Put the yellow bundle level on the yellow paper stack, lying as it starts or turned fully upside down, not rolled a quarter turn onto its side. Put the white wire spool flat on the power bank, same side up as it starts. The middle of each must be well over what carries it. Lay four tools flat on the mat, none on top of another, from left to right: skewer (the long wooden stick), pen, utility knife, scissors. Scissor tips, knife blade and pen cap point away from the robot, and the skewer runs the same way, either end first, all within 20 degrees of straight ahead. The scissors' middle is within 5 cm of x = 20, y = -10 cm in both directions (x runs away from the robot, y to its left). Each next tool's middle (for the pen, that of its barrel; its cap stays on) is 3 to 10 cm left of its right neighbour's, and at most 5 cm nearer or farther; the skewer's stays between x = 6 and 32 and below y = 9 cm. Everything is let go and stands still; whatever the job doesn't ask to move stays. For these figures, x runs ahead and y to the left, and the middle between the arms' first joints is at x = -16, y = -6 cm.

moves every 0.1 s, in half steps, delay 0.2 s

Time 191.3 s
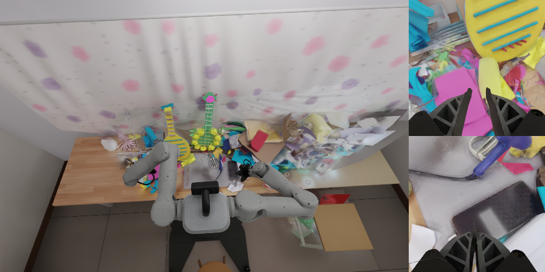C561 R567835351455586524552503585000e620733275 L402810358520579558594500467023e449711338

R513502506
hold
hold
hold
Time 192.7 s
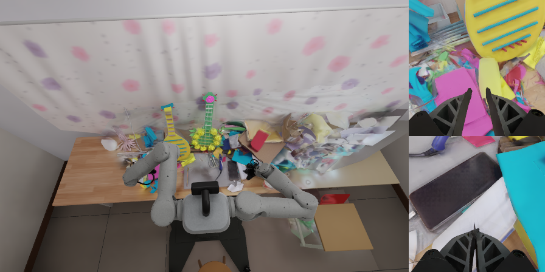C561 R573839354459586529557500582000e620733274 L402810358520579558594500467023e449711338

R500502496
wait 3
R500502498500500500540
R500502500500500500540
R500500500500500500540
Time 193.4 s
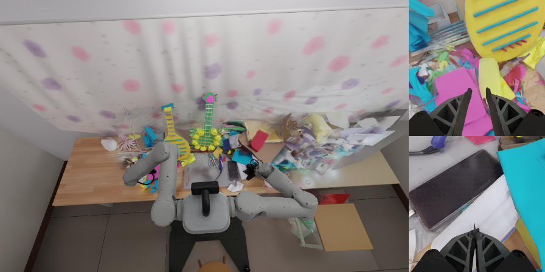C561 R574840354459586529557500582010e620734275 L402810358520579558594500467023e449711338

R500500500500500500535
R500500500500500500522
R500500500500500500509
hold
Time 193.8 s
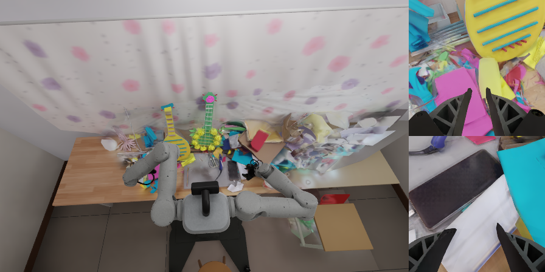C561 R574840354459586529557500582064e620734275 L402810358520579558594500467023e449711338

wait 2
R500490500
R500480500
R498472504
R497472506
